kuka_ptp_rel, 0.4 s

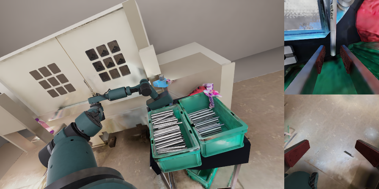R joints 118 -88 73 75 -9 -52 -158, 562 -413 -190, 50 -3 -87, -1 -100 2, 86. L joints -125 -25 118 -108 -58 68 -83, 626 582 65, 29 -7 -96, 76 -58 27, 26. Base. Head 58 44. Camera 285 39 644, 31 79 -52, 78 -53 -33

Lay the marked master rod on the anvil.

L: PTP_REL {A1 0.07, A2 -0.49, A3 0.31, A4 0.42, A5 0.42, A6 -0.17, A7 0.09}
L: GRIP(25.7)
